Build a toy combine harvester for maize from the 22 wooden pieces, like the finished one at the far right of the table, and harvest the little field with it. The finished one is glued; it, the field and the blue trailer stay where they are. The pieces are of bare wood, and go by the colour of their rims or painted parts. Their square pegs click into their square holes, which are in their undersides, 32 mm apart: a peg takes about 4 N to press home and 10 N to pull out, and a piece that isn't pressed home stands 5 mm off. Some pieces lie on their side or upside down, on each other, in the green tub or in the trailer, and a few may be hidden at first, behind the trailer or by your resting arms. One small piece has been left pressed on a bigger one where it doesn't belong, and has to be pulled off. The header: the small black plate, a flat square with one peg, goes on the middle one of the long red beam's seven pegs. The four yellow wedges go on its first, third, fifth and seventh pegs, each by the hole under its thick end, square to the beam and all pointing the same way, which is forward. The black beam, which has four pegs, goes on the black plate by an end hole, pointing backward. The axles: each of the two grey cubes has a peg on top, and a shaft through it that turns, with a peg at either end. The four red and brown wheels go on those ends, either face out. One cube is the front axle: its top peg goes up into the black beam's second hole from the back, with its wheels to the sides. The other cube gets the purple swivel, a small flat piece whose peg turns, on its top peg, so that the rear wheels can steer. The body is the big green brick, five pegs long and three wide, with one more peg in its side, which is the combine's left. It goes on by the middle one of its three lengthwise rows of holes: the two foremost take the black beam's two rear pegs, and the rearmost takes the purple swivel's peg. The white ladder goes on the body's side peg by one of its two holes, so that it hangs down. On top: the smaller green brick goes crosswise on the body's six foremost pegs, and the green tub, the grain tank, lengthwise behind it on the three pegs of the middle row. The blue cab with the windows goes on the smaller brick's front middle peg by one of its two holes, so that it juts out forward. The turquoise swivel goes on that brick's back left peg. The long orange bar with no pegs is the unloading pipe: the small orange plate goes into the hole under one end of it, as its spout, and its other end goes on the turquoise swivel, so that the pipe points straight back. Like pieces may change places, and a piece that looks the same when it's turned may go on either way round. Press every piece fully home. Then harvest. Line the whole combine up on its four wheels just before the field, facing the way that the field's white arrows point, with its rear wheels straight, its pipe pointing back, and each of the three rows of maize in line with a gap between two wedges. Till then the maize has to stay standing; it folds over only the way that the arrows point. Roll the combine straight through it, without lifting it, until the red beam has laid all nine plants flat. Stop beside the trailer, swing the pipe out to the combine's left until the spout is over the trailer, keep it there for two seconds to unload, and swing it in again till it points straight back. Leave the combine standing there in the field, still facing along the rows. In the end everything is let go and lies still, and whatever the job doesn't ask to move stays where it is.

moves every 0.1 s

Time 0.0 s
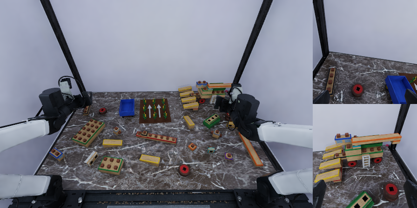C540 R585609394513515598599502486095 L403606399507521597597477498095

L512502508495505505471
L525505516489509511471
L543506525483516519481
L558503530480522525500
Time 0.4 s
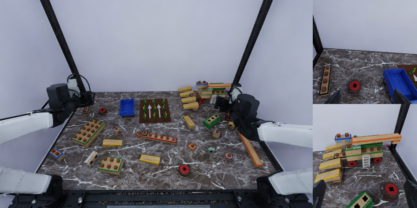C540 R585609394513515598599502486095 L408608402511531595598483494067

L564506524478526529500
L563513517476528531500
L562520505476529533500
L561522497476531533500
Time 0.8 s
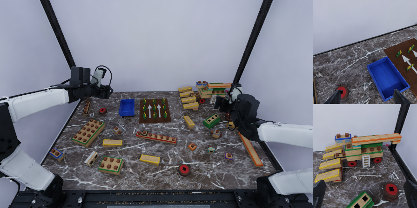C540 R585609394513515598599502486095 L433608412526555579593507464067

L559524487477533533500
L557523480478534533500
L553522471479535532500
L550522464479536531500
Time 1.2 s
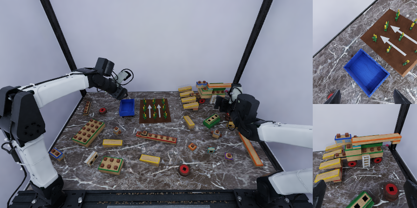C540 R585609394513515598599502486095 L451613411530574560575521437067

L545521457479537530500
L540521452479538530500
L534524444480539530500
L530526439480540529500
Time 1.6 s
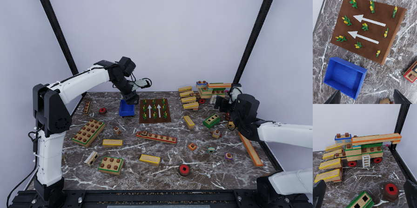C540 R585609394513515598599502486095 L469619400525591534536524410067

L524536435479540528500
L521543436480540527500
L513550441481537524500
L509551447483533522500
